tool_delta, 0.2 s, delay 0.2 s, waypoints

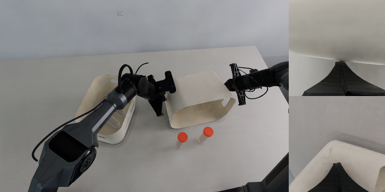R 326 636 429, -51 81 30, 17 43 -88, 0. L 75 638 375, 47 85 24, 20 17 -97, 0. Camera 733, 0 85 52, 100 0 0

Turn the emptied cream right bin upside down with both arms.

R476496500498496500500 L524503495499504500500
